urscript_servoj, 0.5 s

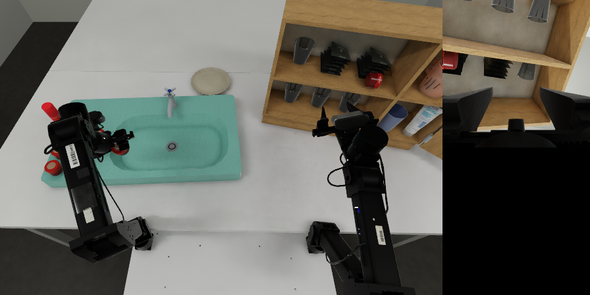R joints -6 46 51 -8 -8 -14, 312 -305 280, 100 7 -4, -7 98 -21, 69. L joints 27 68 83 -82 16 8, 229 357 185, 46 -9 -88, -20 96 -20, 48. Camera -193 29 837, 54 1 -84, 1 -100 0
servoj([-0.1001, 0.8071, 0.8925, -0.1336, -0.1399, -0.2364]) # right
rq_move(55) # right
servoj([0.4651, 1.1953, 1.4542, -1.4332, 0.2710, 0.1319]) # left
rq_move(115) # left

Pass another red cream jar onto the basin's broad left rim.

servoj([-0.4468, 1.1538, 1.2743, -0.3730, -0.2011, -0.0790]) # right
rq_move(52) # right
servoj([0.8773, 1.5277, 1.6193, -1.4635, 0.1735, 0.1411]) # left
rq_move(155) # left
